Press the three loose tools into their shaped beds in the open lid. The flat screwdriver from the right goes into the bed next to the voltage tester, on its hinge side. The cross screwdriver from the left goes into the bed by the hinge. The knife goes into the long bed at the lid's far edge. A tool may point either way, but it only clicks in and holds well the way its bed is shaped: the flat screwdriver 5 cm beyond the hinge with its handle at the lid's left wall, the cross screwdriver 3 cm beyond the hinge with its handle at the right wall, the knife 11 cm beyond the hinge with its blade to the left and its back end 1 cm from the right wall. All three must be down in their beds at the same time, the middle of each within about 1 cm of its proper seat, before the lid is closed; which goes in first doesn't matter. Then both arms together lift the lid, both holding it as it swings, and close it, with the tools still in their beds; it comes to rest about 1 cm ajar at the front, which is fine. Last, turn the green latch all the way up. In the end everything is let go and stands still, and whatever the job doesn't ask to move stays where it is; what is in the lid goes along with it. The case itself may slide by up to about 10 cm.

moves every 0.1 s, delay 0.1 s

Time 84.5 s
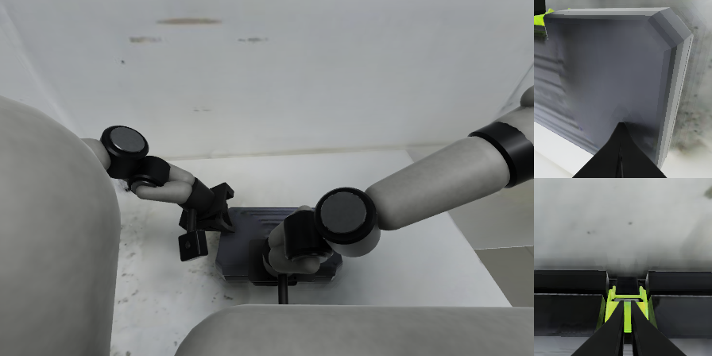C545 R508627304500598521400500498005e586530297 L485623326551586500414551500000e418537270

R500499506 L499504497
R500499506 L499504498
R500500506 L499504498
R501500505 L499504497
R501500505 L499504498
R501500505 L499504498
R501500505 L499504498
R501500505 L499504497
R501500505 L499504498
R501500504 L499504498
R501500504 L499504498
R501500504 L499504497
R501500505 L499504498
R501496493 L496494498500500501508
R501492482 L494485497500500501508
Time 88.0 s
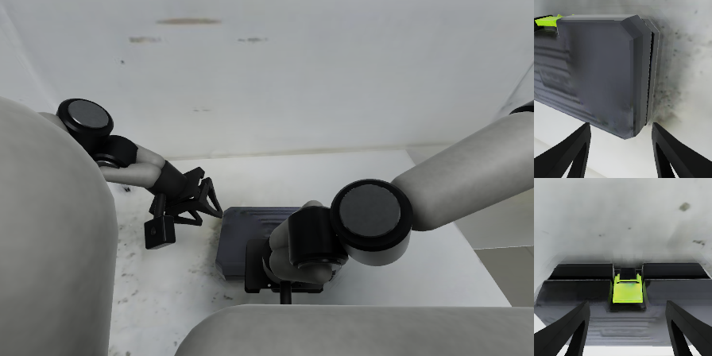C545 R508614297500597523400500500061e588521293 L475612325550587500413550500048e417529264

hold
hold
hold
hold
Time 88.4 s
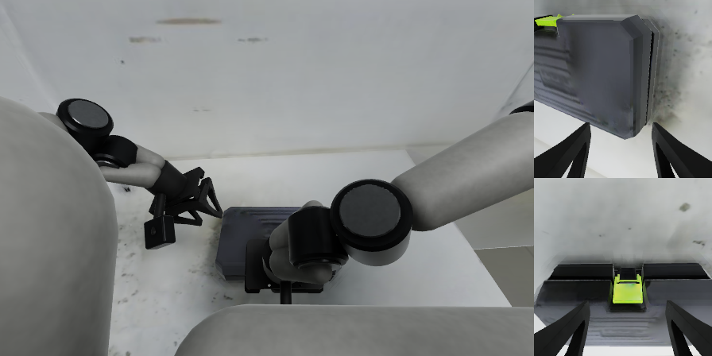C545 R508614297500597523400500499061e588521293 L475612325550587500413550500048e417529264

hold
hold
hold
hold
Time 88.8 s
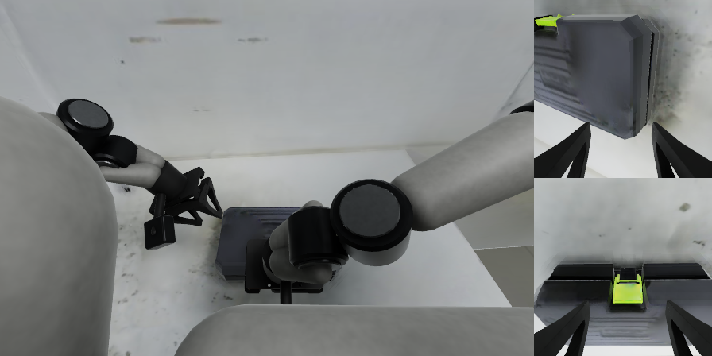C545 R508614297500597523400500499061e588521293 L475612325550587500413550500048e417529264

hold
hold
hold
hold
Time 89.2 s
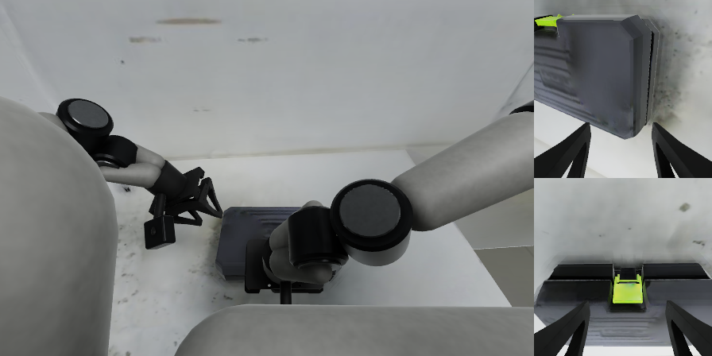C545 R508614297500597523400500499061e588521293 L475612325550587500413550500048e417529264

done
